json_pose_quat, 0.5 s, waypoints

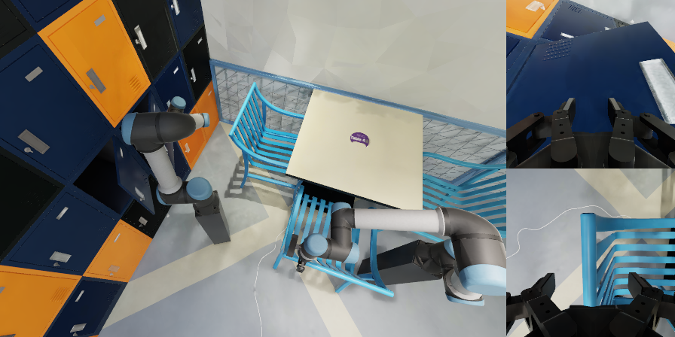R -180 52 127, 0 0 -100, 99 -10 0, 85. L 365 999 99, -13 52 -85, -97 -24 0, 40. Camera -404 227 1270, 48 12 -87, 25 -97 0
{"right": {"position": [-0.180, 0.052, 0.127], "rotation": [0.002, -0.743, -0.670, 0.000], "gripper": 0.085}, "left": {"position": [0.365, 0.999, 0.099], "rotation": [0.169, -0.757, 0.591, 0.220], "gripper": 0.040}}

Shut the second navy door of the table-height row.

{"right": {"rotation": [-0.002, -0.739, -0.674, -0.001]}, "left": {"position": [0.348, 1.034, 0.099], "rotation": [0.184, -0.716, 0.641, 0.209]}}
